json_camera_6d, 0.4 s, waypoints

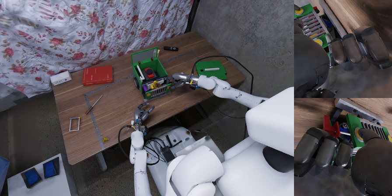R 156 -80 1035, -46 59 67, 33 81 -49, 9, tips -57 -152 228, -58 -170 226, -25 -142 141, -5 -144 132, 11 -151 128. L 27 58 984, 83 -37 42, -52 -25 82, 53, tips -76 133 218, -78 201 221, -35 149 126, -22 154 116, -3 163 109. Camera 963, 0 -51 -86
{"right": {"position": [0.156, -0.080, 1.035], "rotation": [0.826, 0.005, 0.563, 0.329, 0.808, -0.489], "gripper": 0.009, "thumb": [-0.057, -0.152, 0.228], "index": [-0.058, -0.170, 0.226], "middle": [-0.025, -0.142, 0.141], "ring": [-0.005, -0.144, 0.132], "little": [0.011, -0.151, 0.128]}, "left": {"position": [0.027, 0.058, 0.984], "rotation": [0.197, 0.896, 0.398, -0.520, -0.249, 0.817], "gripper": 0.053, "thumb": [-0.076, 0.133, 0.218], "index": [-0.078, 0.201, 0.221], "middle": [-0.035, 0.149, 0.126], "ring": [-0.022, 0.154, 0.116], "little": [-0.003, 0.163, 0.109]}}

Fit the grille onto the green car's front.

{"right": {"position": [0.154, -0.077, 1.042], "rotation": [0.825, 0.001, 0.564, 0.333, 0.806, -0.490], "gripper": 0.000, "thumb": [-0.057, -0.152, 0.228], "index": [-0.058, -0.170, 0.226], "middle": [-0.025, -0.142, 0.141], "ring": [-0.005, -0.144, 0.132], "little": [0.011, -0.151, 0.128]}, "left": {"position": [0.037, 0.048, 0.994], "rotation": [0.203, 0.898, 0.391, -0.526, -0.238, 0.817], "gripper": 0.053, "thumb": [-0.076, 0.133, 0.218], "index": [-0.078, 0.201, 0.221], "middle": [-0.035, 0.149, 0.126], "ring": [-0.022, 0.154, 0.116], "little": [-0.003, 0.163, 0.109]}}
